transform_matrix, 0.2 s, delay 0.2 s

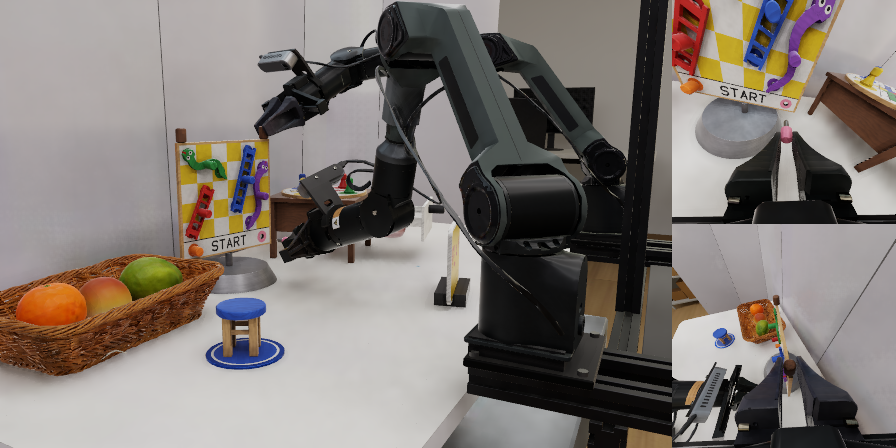R 509 -4 256, 29 82 -49, 94 -33 1, 17. L 434 28 67, 90 -28 -34, -19 -94 27, 14. Camera -123 877 282, 48 -86 -18, -87 -49 0
right matrix: 0.153 0.945 0.289 0.509 0.461 -0.327 0.825 -0.004 0.874 0.007 -0.486 0.256; gripper: 0.017
left matrix: 0.394 -0.191 0.899 0.434 0.175 -0.945 -0.277 0.028 0.902 0.267 -0.339 0.067; gripper: 0.014

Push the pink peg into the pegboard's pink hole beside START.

right matrix: 0.153 0.945 0.287 0.509 0.461 -0.326 0.825 -0.004 0.874 0.006 -0.486 0.256; gripper: 0.000
left matrix: 0.394 -0.193 0.899 0.448 0.172 -0.945 -0.278 0.023 0.903 0.264 -0.339 0.068; gripper: 0.000
